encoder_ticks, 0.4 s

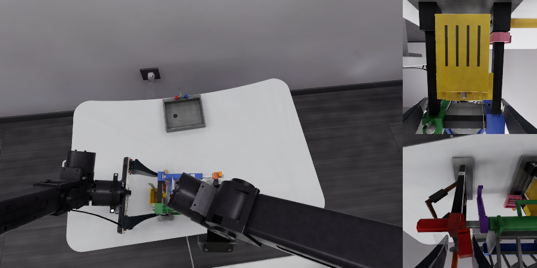R joints 59 97 63 -46 21 -116, 225 -53 146, 34 -4 -94, 13 99 0, 28. L joints -12 107 38 -3 68 -107, 242 85 118, -10 -93 -35, 99 -11 0, 87. Camera 135 -7 743, 37 -5 -93, -13 -99 0
2721,3147,2762,1529,2289,729,28,1911,3260,2485,2017,2824,828,87

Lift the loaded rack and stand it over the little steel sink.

2719,3146,2762,1530,2289,727,28,1908,3266,2485,2031,2815,820,88
